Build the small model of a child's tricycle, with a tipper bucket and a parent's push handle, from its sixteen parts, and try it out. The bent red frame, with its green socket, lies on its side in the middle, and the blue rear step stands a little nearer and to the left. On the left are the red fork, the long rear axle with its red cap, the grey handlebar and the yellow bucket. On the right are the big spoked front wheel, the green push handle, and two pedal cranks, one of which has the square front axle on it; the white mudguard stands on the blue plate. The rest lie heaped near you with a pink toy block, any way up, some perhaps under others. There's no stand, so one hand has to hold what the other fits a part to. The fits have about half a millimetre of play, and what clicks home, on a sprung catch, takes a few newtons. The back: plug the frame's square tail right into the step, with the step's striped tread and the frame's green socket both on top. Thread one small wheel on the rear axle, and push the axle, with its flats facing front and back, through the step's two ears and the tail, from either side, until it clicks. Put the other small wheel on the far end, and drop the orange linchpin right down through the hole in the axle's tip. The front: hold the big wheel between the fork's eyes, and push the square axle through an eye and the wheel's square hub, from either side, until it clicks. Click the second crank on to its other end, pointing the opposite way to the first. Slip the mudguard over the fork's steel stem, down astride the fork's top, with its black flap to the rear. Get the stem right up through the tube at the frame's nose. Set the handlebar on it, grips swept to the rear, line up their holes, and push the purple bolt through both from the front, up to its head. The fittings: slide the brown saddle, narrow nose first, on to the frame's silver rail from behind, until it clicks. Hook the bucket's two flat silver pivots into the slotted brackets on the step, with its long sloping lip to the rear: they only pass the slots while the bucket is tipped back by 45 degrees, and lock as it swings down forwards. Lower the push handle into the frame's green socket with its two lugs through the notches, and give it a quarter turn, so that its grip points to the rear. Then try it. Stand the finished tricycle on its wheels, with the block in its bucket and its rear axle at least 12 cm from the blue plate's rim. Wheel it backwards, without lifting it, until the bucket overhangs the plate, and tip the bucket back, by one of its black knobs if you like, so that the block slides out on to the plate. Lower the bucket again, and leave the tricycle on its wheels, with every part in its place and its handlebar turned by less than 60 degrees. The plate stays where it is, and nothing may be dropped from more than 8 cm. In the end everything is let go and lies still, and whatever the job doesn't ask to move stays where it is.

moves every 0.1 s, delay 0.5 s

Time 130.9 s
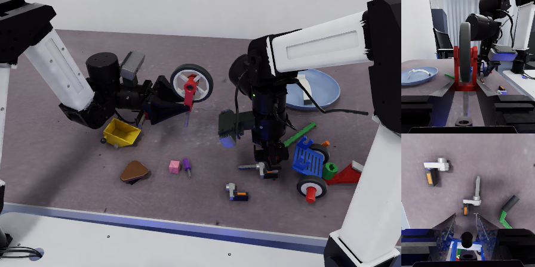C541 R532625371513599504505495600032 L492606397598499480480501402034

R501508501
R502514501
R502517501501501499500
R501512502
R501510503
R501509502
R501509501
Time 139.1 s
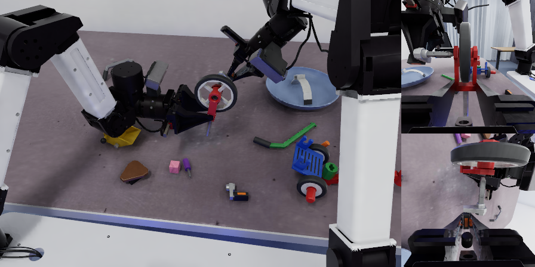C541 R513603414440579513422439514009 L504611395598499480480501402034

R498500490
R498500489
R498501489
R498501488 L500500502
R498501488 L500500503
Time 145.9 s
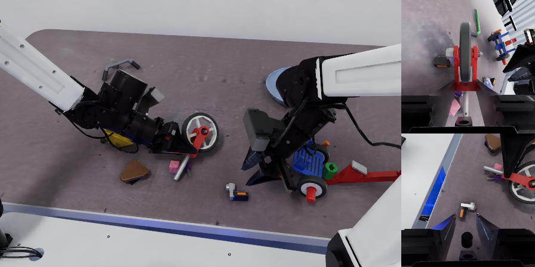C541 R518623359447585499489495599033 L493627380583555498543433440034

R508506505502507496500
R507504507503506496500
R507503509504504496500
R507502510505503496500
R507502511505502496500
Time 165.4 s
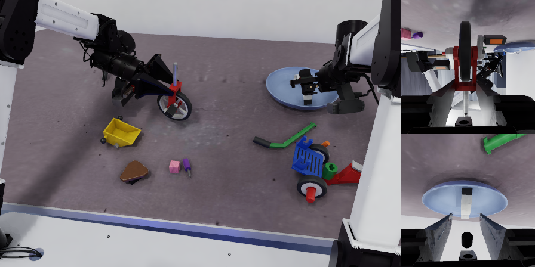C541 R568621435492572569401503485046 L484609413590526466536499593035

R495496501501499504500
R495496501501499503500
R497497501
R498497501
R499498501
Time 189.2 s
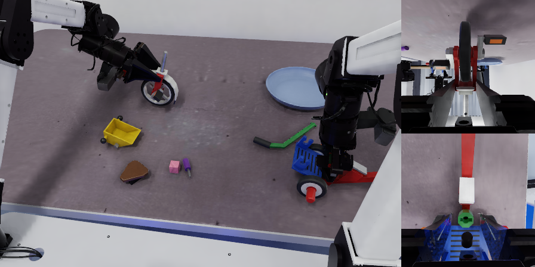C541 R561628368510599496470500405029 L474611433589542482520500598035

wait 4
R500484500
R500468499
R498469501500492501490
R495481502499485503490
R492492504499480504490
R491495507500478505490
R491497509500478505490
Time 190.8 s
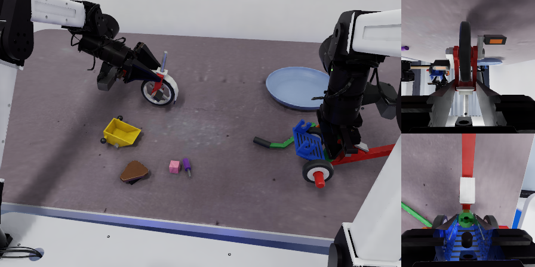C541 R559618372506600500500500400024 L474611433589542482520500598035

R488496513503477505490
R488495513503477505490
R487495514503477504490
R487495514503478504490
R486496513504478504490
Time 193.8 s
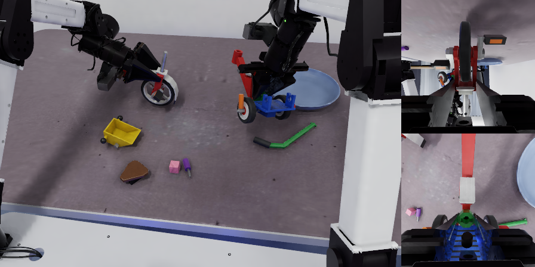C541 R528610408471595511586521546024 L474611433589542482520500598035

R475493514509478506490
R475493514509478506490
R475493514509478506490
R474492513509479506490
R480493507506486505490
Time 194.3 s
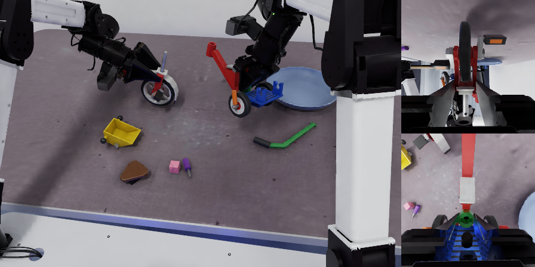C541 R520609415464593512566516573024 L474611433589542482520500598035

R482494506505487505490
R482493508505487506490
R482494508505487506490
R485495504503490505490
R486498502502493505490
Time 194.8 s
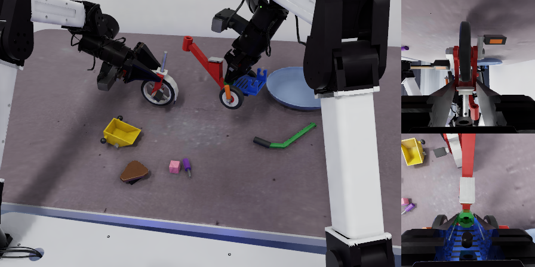C541 R512608422459590512541507591023 L474611433589542482520500598035

R486500501502494506490
R486501503502494506490
R486501504502494506490
R486501504502495505490
R486499502502495505490
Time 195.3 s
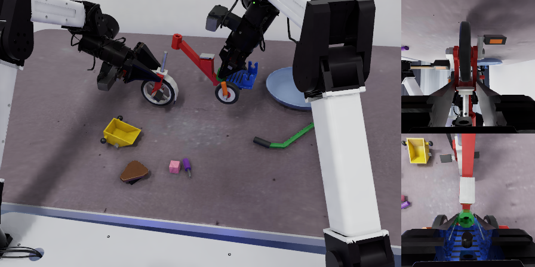C541 R509607425457589512528501596023 L474611433589542482520500598035

R488497502501497506490
R491496501501498506490
R491495500501498505490
R491495500500498505490
R492495500500499505490
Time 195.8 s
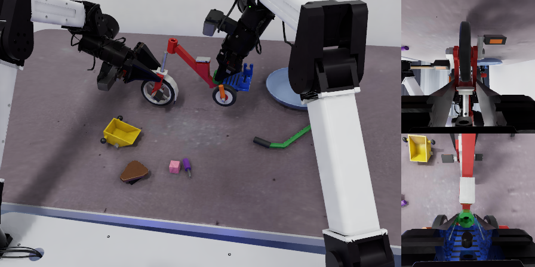C541 R507609426455589511522499598024 L474611433589542482520500598035

R494497499500499504490
R496499500
R498498500
R499498500
hold
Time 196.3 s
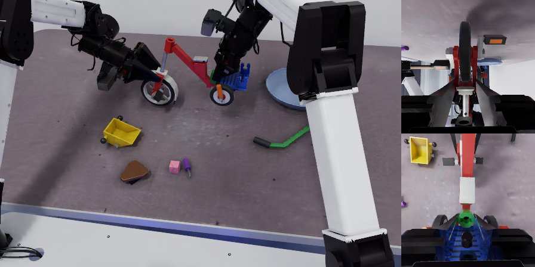C541 R505608427453587511521499598024 L474611433589542482520500598035

hold
hold
hold
hold
R499503501500500499490
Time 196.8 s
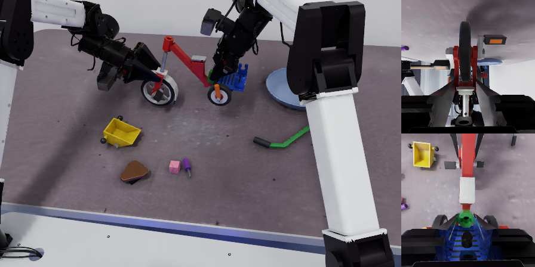C541 R504608427451587510520500598024 L474611433589542482520500598035

R498505501500499498490
R499507502
R500510502500500497490
R501513502499501495490
R502516502499501493490
R500518502499500495490
R498519501500500496490
R497519501
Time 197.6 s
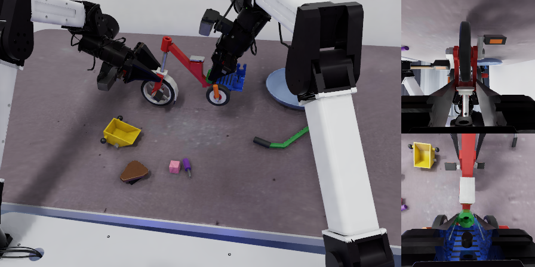C541 R503609427451587510519499598024 L474611433589542482520500598035

R497517501
R499512501
R499511500
R499512500
R499513500499500498490
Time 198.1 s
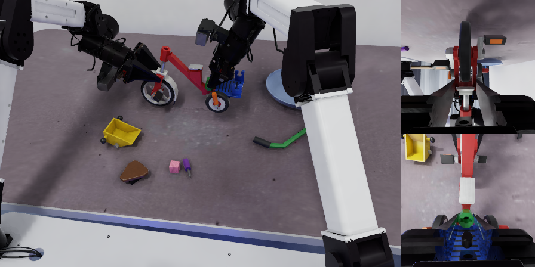C541 R502616427455589510519498598024 L474612433589542482520500598035

R499510500
R499511500499500500490
R498511501500501501490
R499508501
R500502501
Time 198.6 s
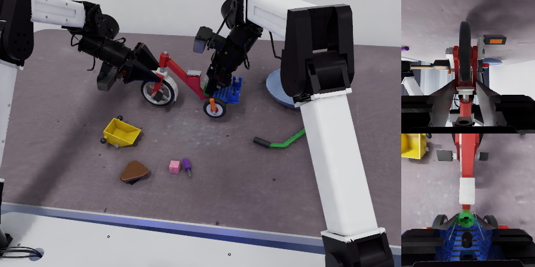C541 R501619428455589510519498598024 L474611433589541482520500598035

hold
hold
hold
hold
R501503501 L500503501
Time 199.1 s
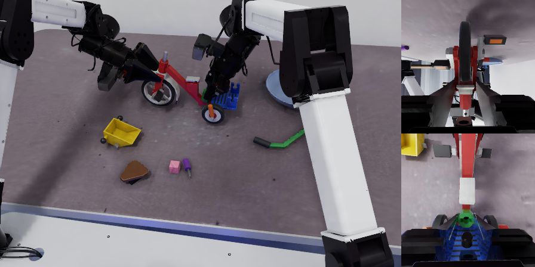C541 R501623428454588510519499598024 L474611433589541482520500598035

R500505501499500500490 L500506501
R500508501 L500508500
R500509500 L501510500498500501490
R500507500 L501508500
R499505500 L500505499
R499504500 L500502499
R500504500 L500502499
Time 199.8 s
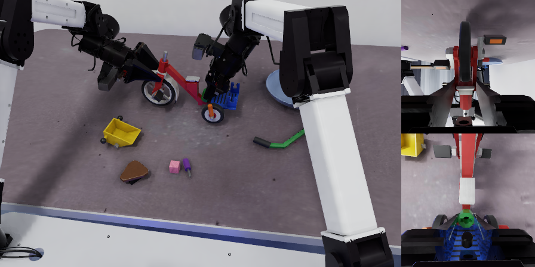C541 R501624428454588510519499598024 L474612433589541482520499598035

R500504500 L500502499
R499504500 L500502499
R499503500 L500502499
L500502499
hold
hold
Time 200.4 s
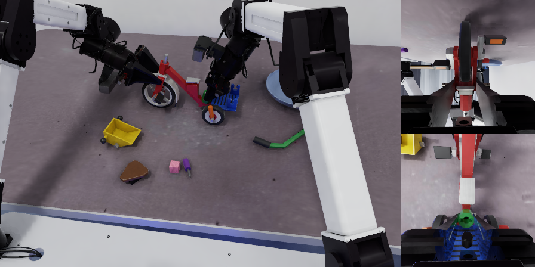C541 R501625428454588510519499598024 L474613433589541482520500598035

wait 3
R500500500500500501516 L500501500500500500516
R501500500500500501516 L500501500500500500516
R500500499500500500511 L500501500500500500511
R501501498
R502502499
R502501499
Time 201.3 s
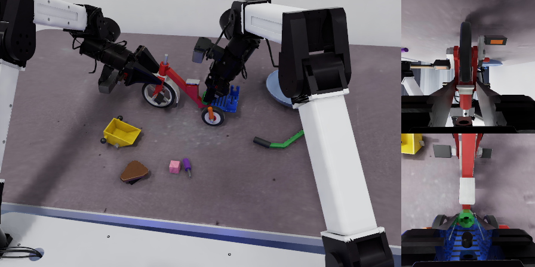C541 R500625428453588509519500598027 L474614433589541482520501598037

R502501499
hold
hold
hold
hold
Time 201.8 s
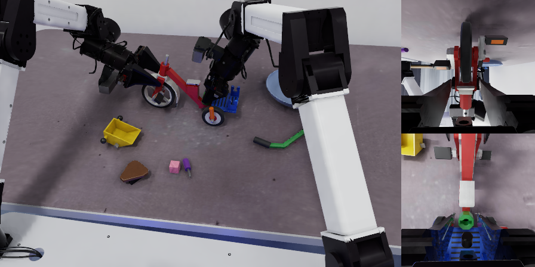C541 R500625428453588509519500598037 L474614433589541481520501598048

R504492499 L487494502
R508485498 L473488505501501501500
R506487499 L477489504
R508485500 L483491500508504502500
R509483499 L488492498516507503500
R507487499 L488491499520508503500
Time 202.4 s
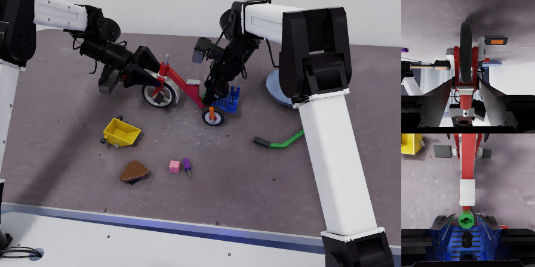C541 R501625427454588509519500598037 L474613433589541481520501598048

R503493500 L488489501522508503500
L488490502522508504500
L489492502522508504500
L490493503522509504500
L490494504522509504500
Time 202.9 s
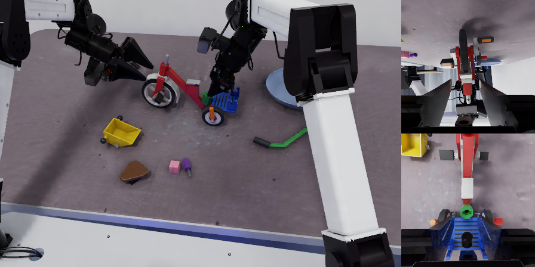C541 R504618427454588510520500598037 L465609434587546482526488596048

L489496505522510505500
L489495506522510505500
L489496507522510505500
L489496507522510505500
L489496508522510506500
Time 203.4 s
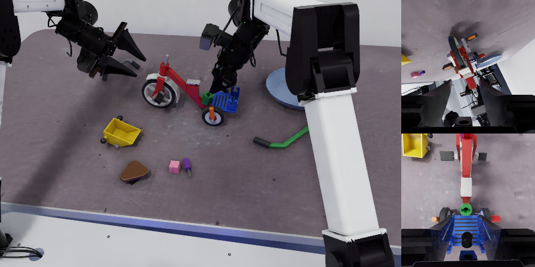C541 R505617427454588510520500598037 L460607436582556488540458581048

L489496509522510506500
L489497509522511506500
L489498510522511507500
L489498511522511507500
L489498511521512507500
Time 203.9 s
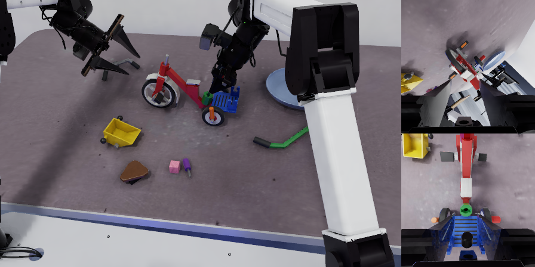C541 R504617427453588509520500598037 L456607438577564494553442561048

L488499512521512508500
L488499512521512508500
L488498513521512508500
L488498514521512508500
L488499514520512509500
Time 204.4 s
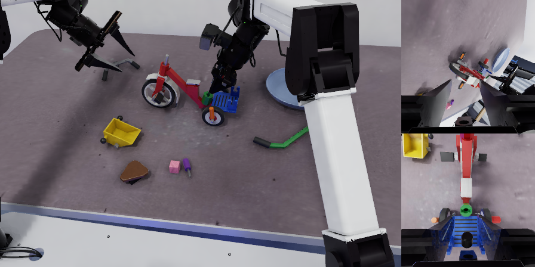C541 R504617427453588509520500598037 L451608442569572502568433529048

L488500514520513509500
L489500515520513510500
L488500516520513510500
L488500516519513510500
L488500516519513511500
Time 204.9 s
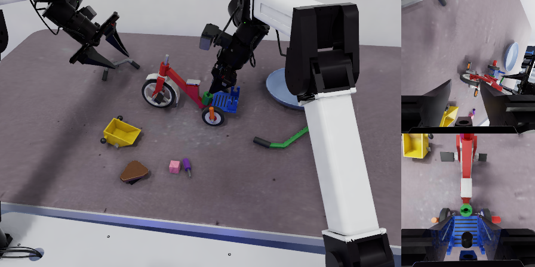C541 R504617427453588509520500598037 L446609446562578510578437501048

L488501517518513511500
L489501517518513511500
L488502518518513512500
L488504519517513512500
L488505519516513513500
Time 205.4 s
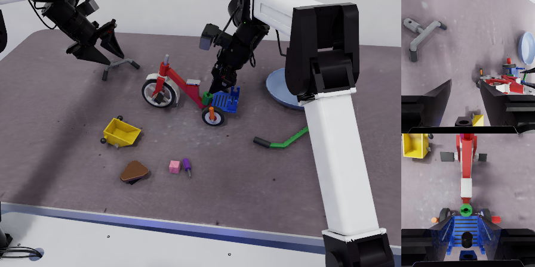C541 R504617427453588509520500598037 L441611452554582519583453470048

L488505519516513513500
L488505520516514513500
L488506520516514513500
L489508519514512513500
L491506518512510512500
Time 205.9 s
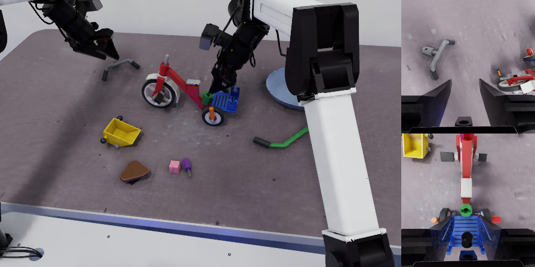C541 R504617427453588509520500598037 L436614458544585529581477445048

L493505515510509510500
L497502510507506506500
L498500509506504504500
L498501509506504504500
L497503509506505505500
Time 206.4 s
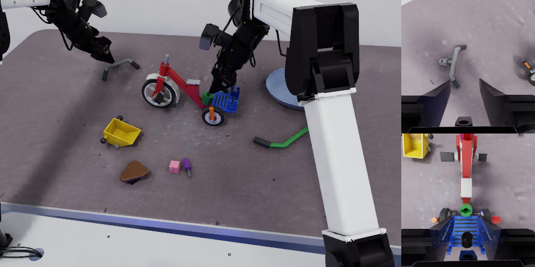C541 R504617427453588509520500598037 L431619466533586539569507428048

L497503509505505505500
L497502509505505505500
L497501509506504505500
L498497508505503503500
L500497505503501501500
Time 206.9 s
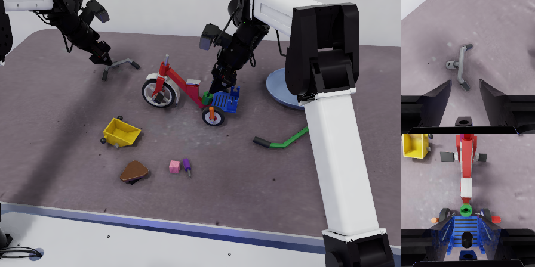C541 R504617427453588509520500598037 L430621469530585543563516424048

L501497503
L500497503
L501497503
L501497503
L501497502
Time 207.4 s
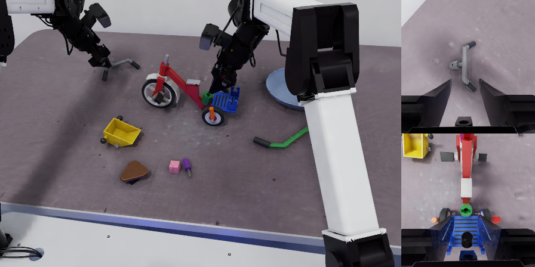C541 R504617427453588509520500598037 L428622471527585545558522422048

L500498502
L500498501
hold
hold
hold
L503505504501501500486
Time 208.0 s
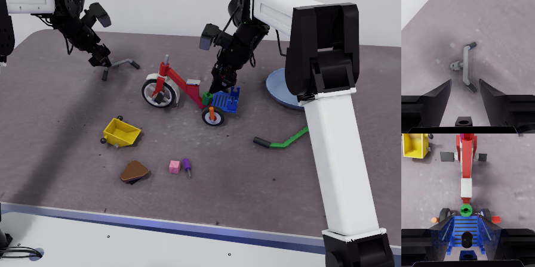C541 R504617427453588509520500598037 L429622471527585546558523422048

L504511508501501500486
L505514508500501500492
L504513505
L503509504
L503508504
L502508504
L502509503
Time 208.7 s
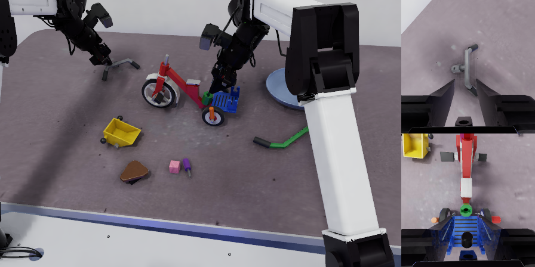C541 R504617427453588509520500598037 L430625474528584546558524422036

L502509503
L502508503
L502506502
L501503500
L500502500
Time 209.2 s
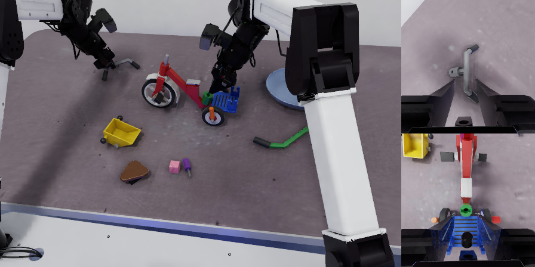C541 R504617427453588509520500598037 L431628475528584546557524422036

L500502500
L500502500
L500503499
L500503499
L500502499
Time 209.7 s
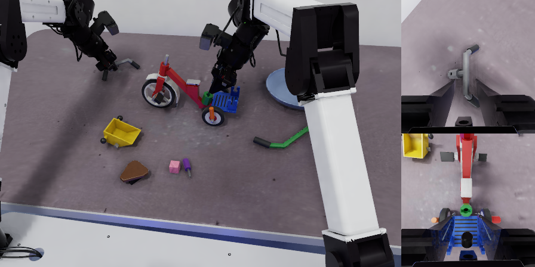C541 R504617427453588509520500598037 L431629476528584546557524422036

L500502499
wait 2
L500501500500500500465
L500500500500500500465
L500500500500500500481
L500500500500500500492
L500500500500500500492
L500500500500500500492
hold
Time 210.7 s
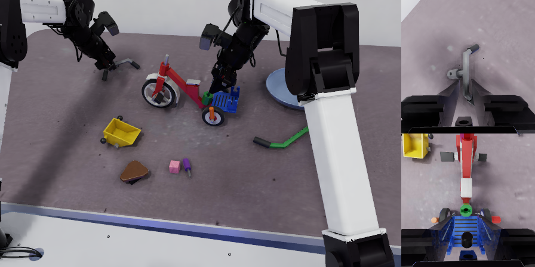C541 R504617427453588509520500598037 L431630476528584546557524421010

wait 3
R494487491507497502500 L502483498
R487473483514495505500 L503467496499499499492
R482460482519493507500 L516456484496494494492
R480457484521493507500 L527452474494489489492
R483462483519493506500 L534456467492486486492
R484463483519493506500 L538462464491485485492
R489476491512496505500 L532468468491487486492
R495490499506499502500 L525472474493488488492
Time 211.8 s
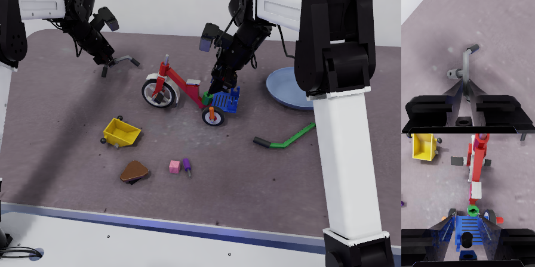C541 R501609421449584518515488598037 L433622474528585545560521423010

L522476477493489489492
L515484485496493493492
R502499501 L516483484496493492492
R502500501 L518481480495491491492
L523476477495490490492
